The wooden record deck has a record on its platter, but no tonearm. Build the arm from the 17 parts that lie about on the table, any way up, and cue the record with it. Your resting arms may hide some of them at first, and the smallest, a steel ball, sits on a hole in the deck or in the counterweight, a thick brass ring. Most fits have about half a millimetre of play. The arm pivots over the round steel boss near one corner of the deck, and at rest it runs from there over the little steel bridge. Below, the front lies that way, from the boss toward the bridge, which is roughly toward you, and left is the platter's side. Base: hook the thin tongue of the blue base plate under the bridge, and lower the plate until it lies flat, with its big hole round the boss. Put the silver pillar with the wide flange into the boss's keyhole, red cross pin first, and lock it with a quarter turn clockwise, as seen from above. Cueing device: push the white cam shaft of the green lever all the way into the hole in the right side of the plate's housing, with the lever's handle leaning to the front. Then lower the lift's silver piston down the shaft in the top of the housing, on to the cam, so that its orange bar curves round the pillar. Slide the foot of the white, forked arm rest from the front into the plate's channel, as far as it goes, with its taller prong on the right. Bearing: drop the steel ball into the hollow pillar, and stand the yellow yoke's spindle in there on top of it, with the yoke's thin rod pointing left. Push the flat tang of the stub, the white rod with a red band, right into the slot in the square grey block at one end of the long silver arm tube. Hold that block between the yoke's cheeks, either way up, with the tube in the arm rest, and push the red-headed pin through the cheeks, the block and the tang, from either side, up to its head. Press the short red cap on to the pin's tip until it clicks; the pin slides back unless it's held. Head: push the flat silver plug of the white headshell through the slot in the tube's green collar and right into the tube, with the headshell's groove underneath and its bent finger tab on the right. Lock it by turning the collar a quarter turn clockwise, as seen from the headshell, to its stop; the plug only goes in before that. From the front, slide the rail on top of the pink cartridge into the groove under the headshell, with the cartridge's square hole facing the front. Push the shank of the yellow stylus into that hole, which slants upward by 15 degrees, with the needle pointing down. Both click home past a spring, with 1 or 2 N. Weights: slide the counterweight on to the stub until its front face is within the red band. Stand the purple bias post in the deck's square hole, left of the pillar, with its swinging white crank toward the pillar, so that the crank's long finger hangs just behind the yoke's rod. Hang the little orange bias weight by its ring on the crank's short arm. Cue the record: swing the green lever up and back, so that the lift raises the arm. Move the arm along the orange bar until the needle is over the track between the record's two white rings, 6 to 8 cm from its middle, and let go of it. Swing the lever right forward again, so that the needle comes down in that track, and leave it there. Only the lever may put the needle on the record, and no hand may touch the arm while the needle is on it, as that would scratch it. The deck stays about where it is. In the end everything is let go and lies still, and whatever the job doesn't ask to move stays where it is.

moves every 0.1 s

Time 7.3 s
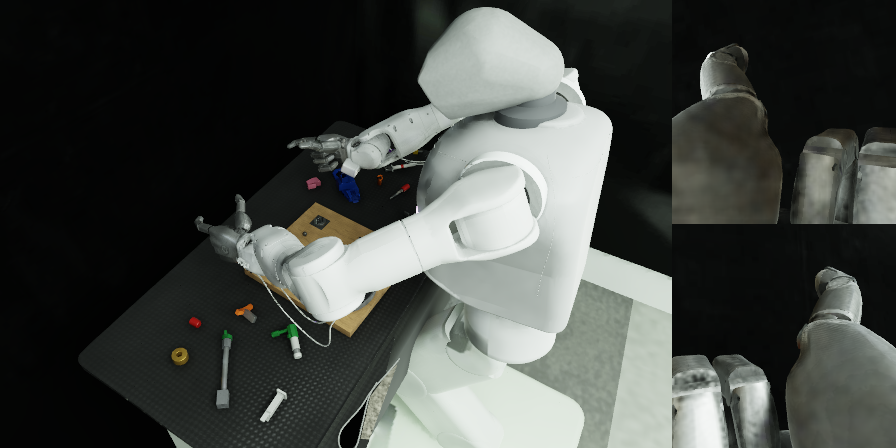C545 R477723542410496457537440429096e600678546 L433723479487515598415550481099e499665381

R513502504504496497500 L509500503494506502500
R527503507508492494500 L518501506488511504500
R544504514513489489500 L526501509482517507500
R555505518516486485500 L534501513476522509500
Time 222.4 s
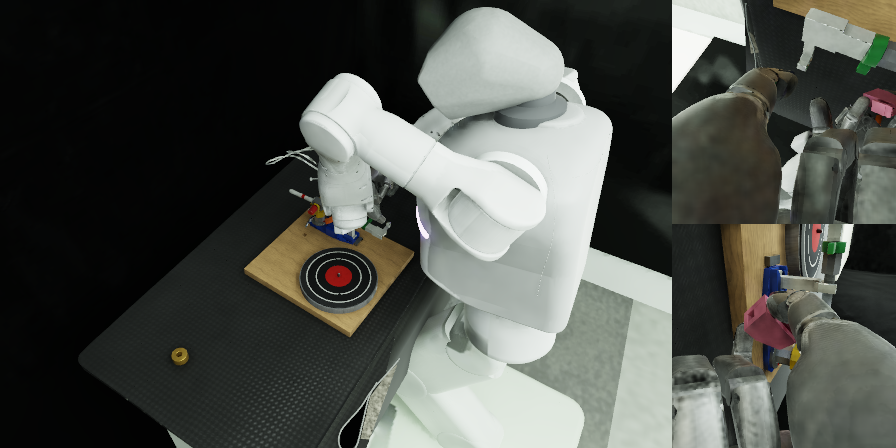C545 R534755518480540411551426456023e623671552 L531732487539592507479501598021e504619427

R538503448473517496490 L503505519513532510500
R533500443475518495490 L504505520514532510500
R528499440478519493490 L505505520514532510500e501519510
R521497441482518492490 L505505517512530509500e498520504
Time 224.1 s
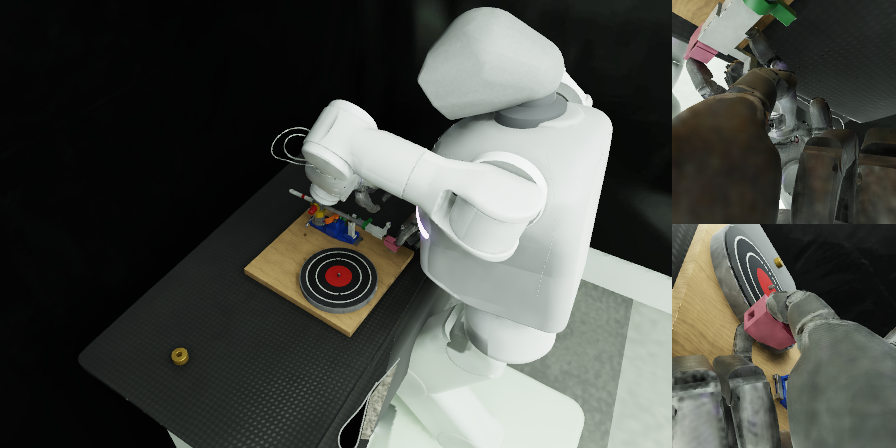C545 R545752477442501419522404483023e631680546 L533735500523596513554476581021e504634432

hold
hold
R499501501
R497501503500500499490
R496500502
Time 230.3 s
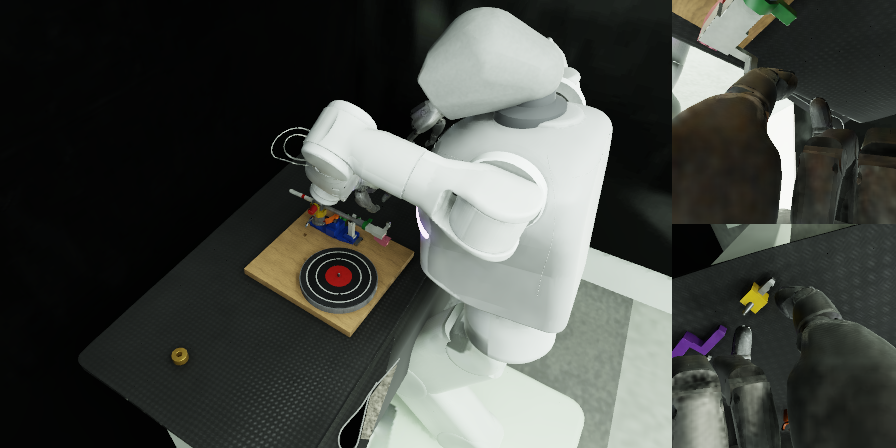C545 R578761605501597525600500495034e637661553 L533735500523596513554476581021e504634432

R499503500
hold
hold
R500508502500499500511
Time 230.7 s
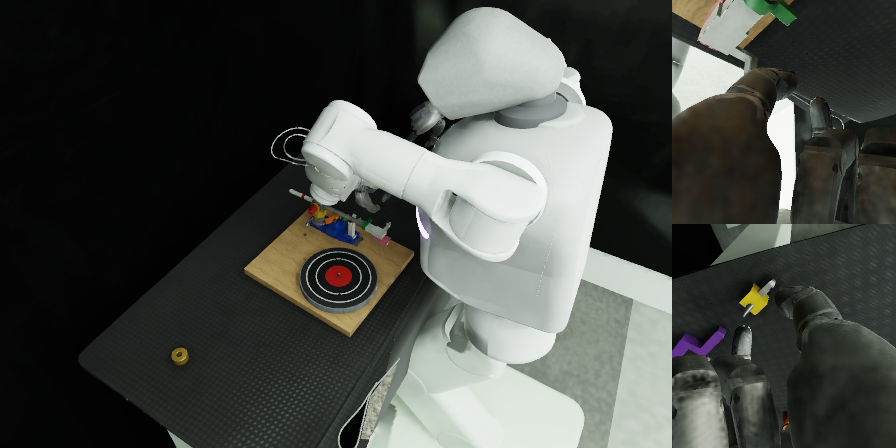C545 R578762605501597525600500495037e636662553 L533735500523596513554476581021e504634432

R500517504500499500511
R500516502499499500505
R499512501
R499508501
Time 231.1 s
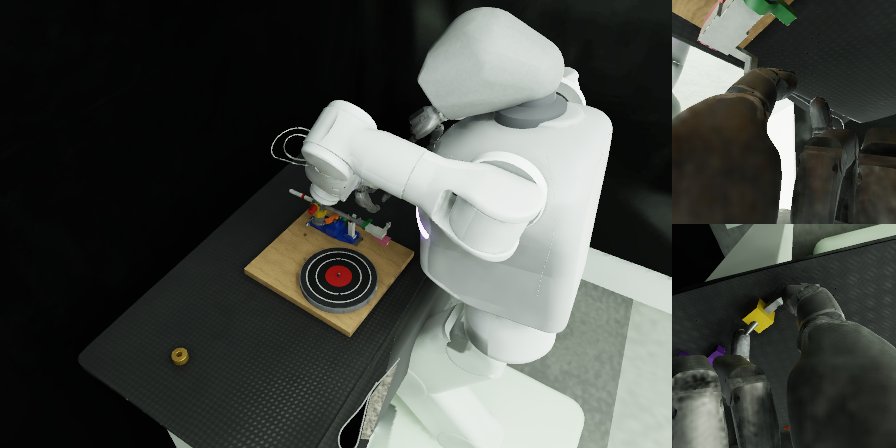C545 R578767607501597524600500496044e631666553 L533735500523596513554476581021e504634432

R499506500
R500503500
Re496496502
Re496496502
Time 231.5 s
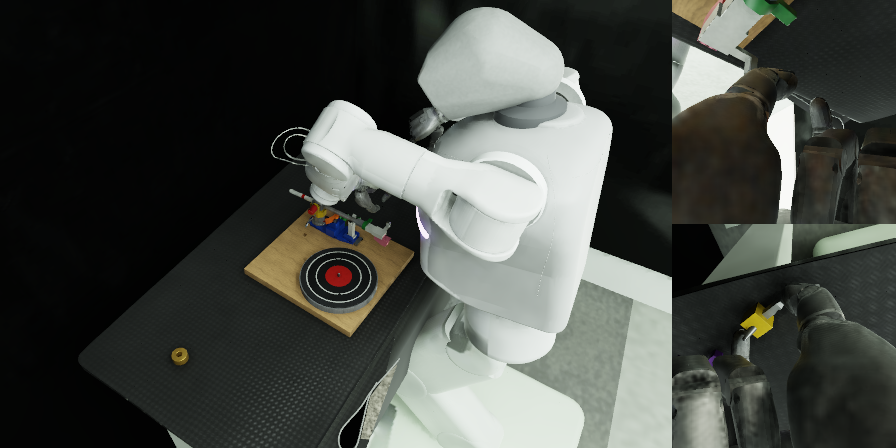C545 R578769607501597524600500496044e629666553 L533735500523596513554476581021e504634432

hold
hold
hold
R501501500500500500491
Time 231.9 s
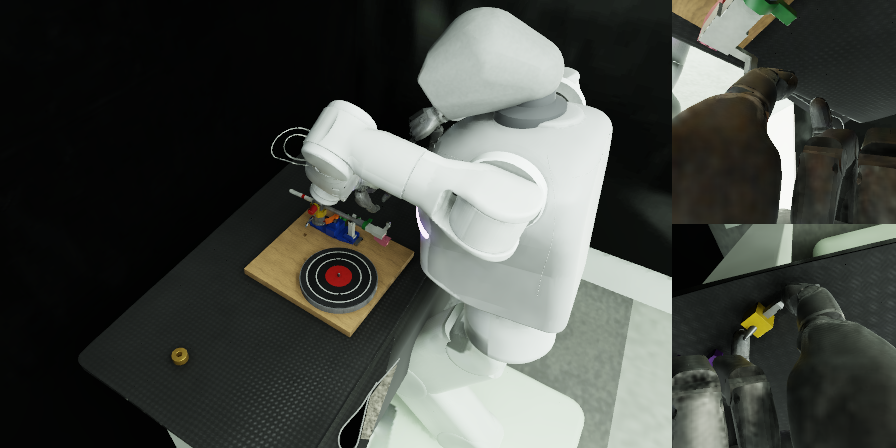C545 R578769607501597524600500496043e628666553 L533735500523596513554476581021e504634432

R500502501500500500491
hold
hold
hold
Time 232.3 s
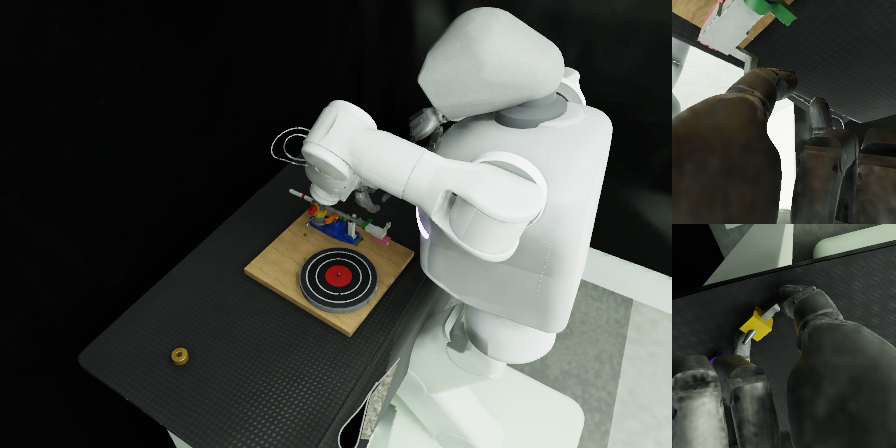C545 R577769607501597524600500496037e628666553 L533735500523596513554476581021e504634432

hold
R500500499500500500464
R500500499500500500464
R501500501501500500473
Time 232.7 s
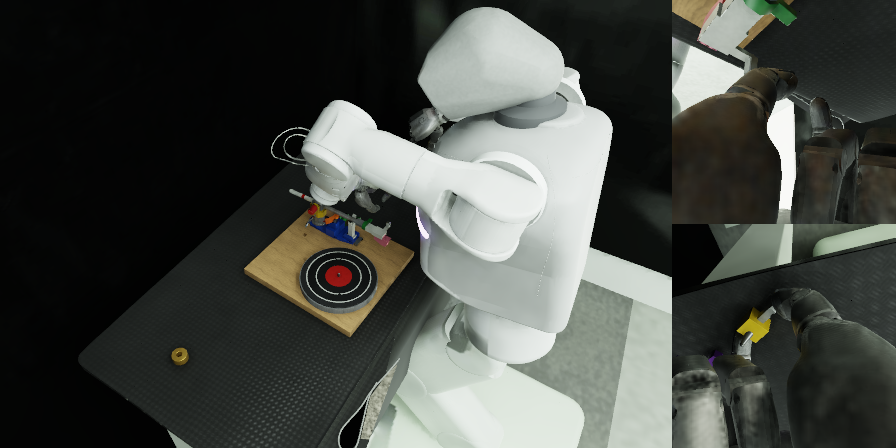C545 R577769607500597524600500496030e628666553 L533735500523596513554476581021e504634432

R501500501501500500473
R500500500500500500473
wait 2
R500492500
R500484500
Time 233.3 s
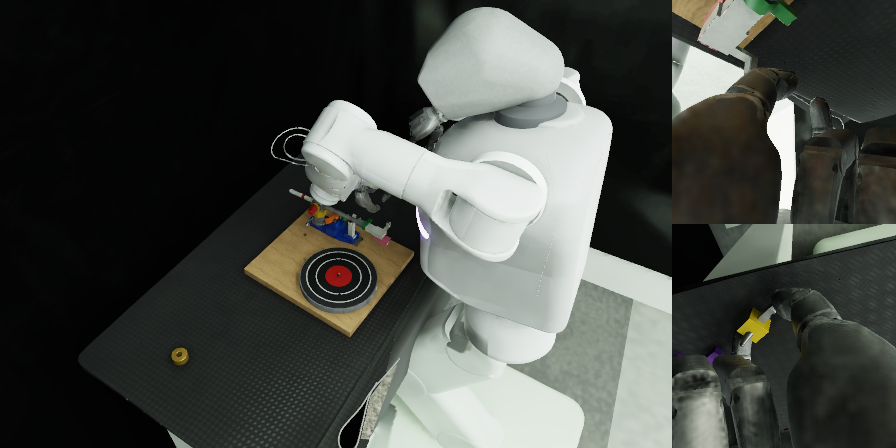C545 R577767606501597524600500497030e630665553 L533735500523596513554476581021e504634432

R501477502
R500474501
R500484501
R501496502
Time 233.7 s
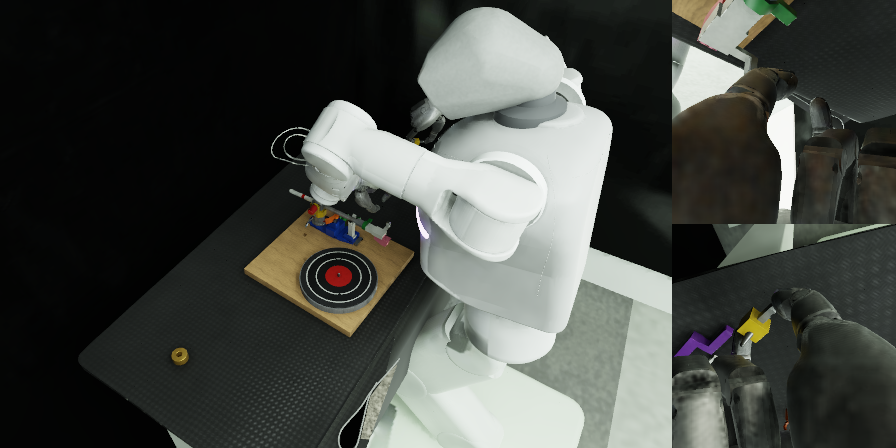C545 R578759607501597525600500496030e635660553 L533735500523596513554476581021e504634432

hold
hold
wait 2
L502489496500495494511
L503478493499490489511
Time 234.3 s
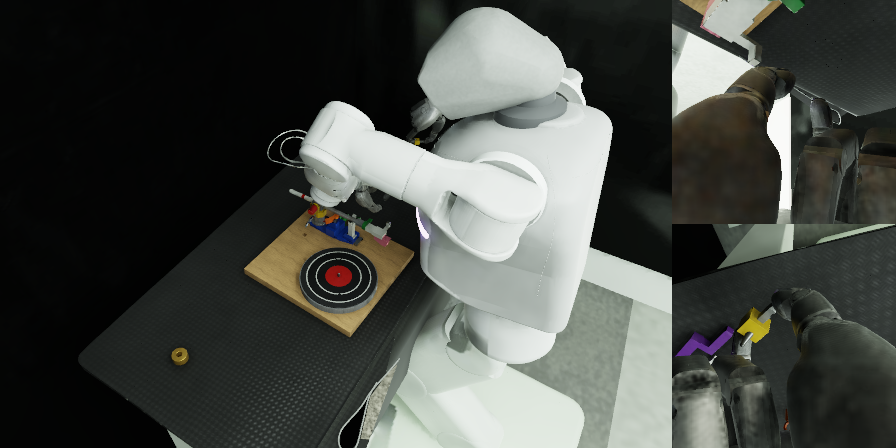C545 R578759607500597525600500496030e635660553 L534732499529595514548473583026e502633428

L503468493498483482500
L504461494498478476500e479504451
L498458495496476472500e480510445
L492457496495475470500
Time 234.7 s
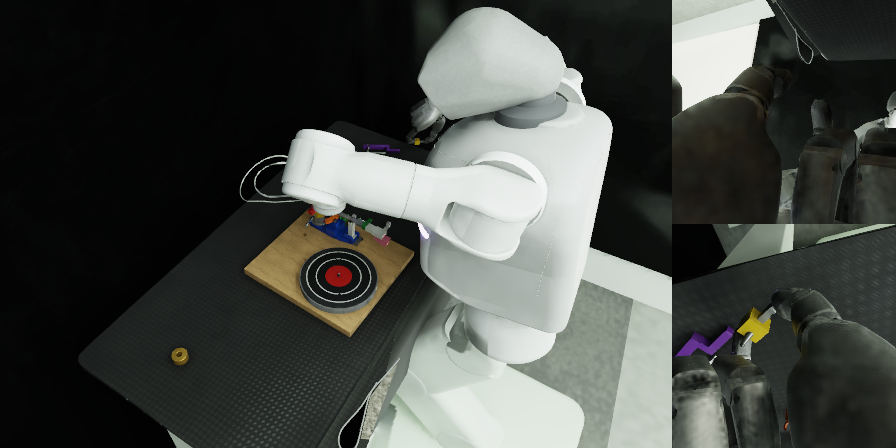C545 R578759607500597525600500496030e635660553 L535715497556579524506467594028e495634410

L486460496495477469500
L481462495495478468500
L474466494494478468500
L468468494494479467500e501520453
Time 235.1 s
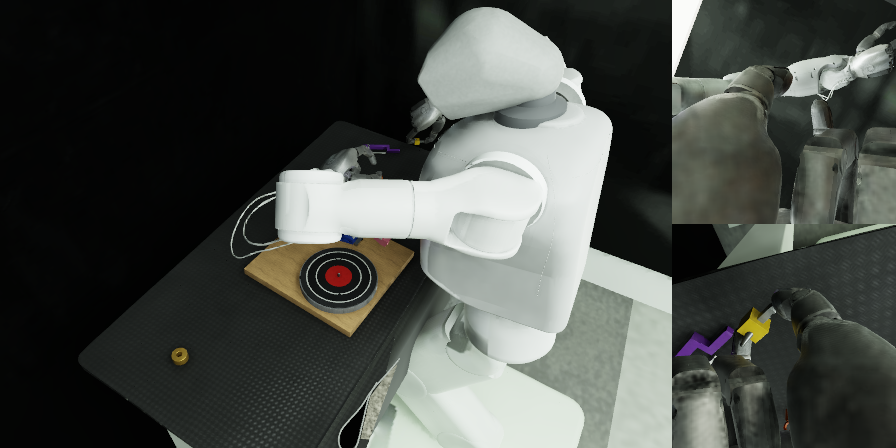C545 R578759607500597525600500496030e635660553 L526698495578548541462484591028e493638392

L463473492496481466500e504525454
L459480489496481466500
L455484487497482466500
L451487486499482465500
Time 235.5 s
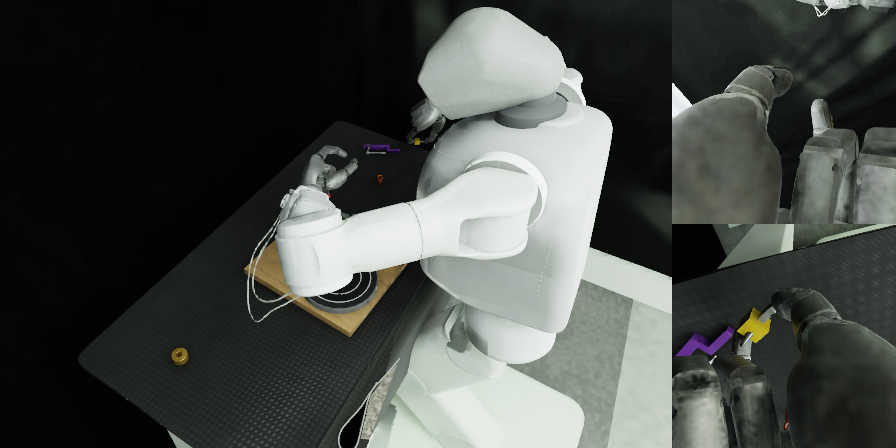C545 R578759607500597525600500496030e635660553 L507689490578508562438517576028e495646376

L447494482501482465500e512525470
L445499478503483466500e514528472
L446509472506483466500
L447512470509483467500
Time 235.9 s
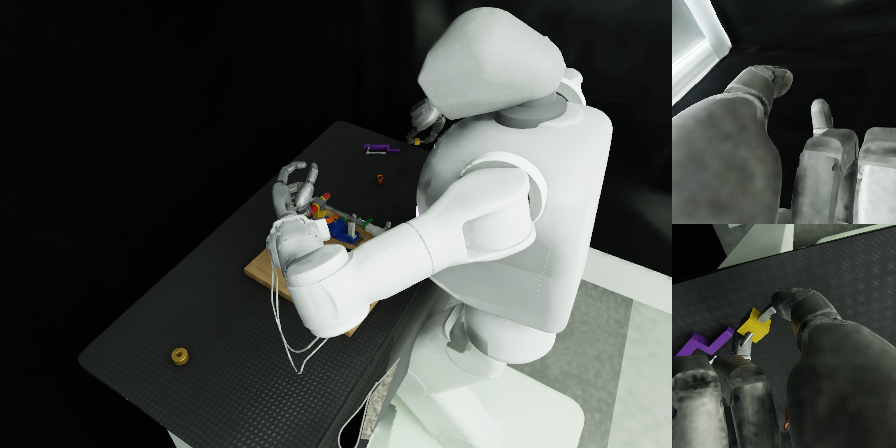C545 R578759607500597525600500496030e635660553 L484690480552467578437546562028e500655366

L460515477509486473500
L472516484508489480500e511526495
L490505501504495490500e509522497
L504496513
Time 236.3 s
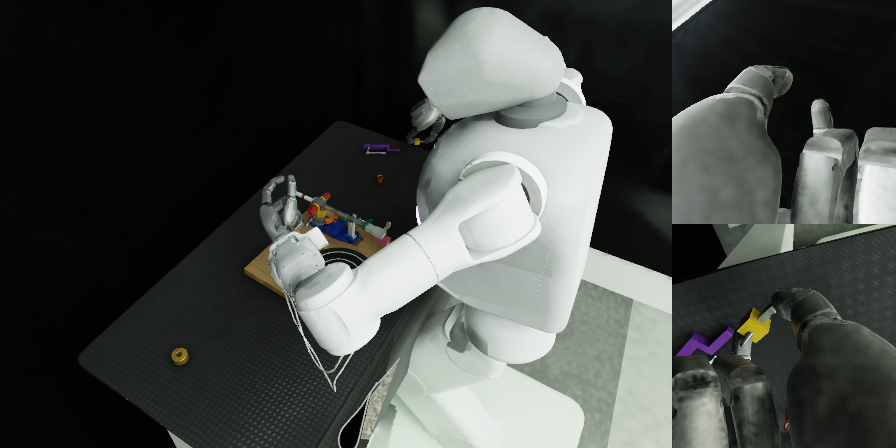C545 R578759607500597525600500496030e635660553 L474693477532450580441556558028e503663364

L504494510
L500499502
hold
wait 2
R492494490499499502490
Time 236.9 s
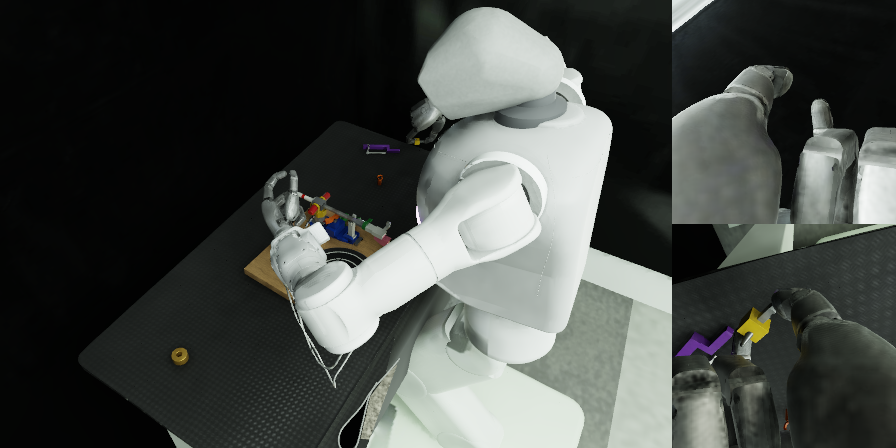C545 R577759606500597524600501497030e636660553 L475692478532450580441556559028e503663365

R484489480497498505490
R476481471496497509490
R469476462495497511490
R466474458493496512490
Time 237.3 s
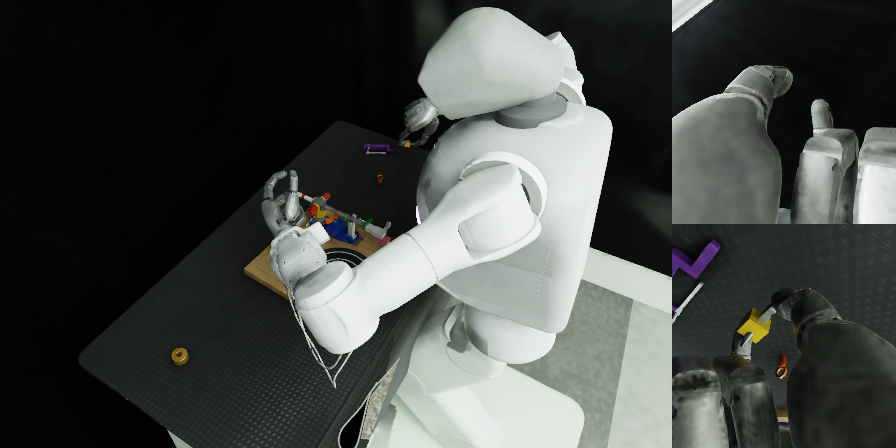C545 R565751591485598516599515502030e641657552 L475692478532450580441556559028e503663365

R464473455492496513490
R462472453492496513490
R463472454492496512490
R463473454492496512490
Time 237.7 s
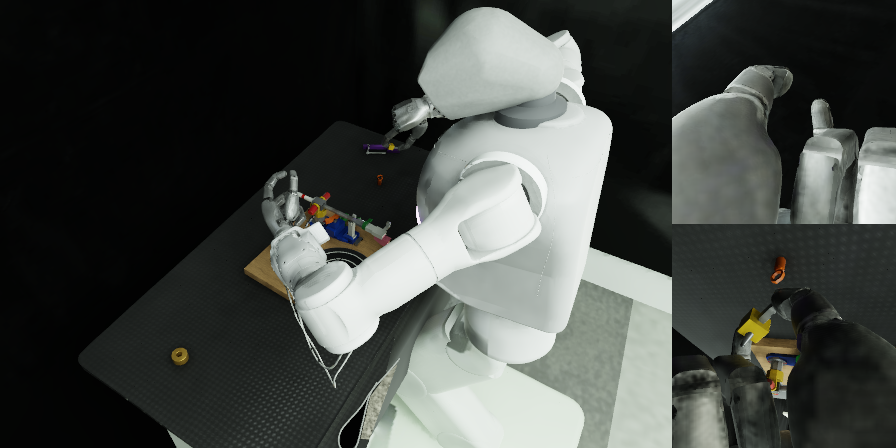C545 R550740573468595504595532505031e644655551 L475692478532450580441556559028e503663365

R462473454491496511490
R462472454491495511490
R462472453491495511490
R461473453490496510490
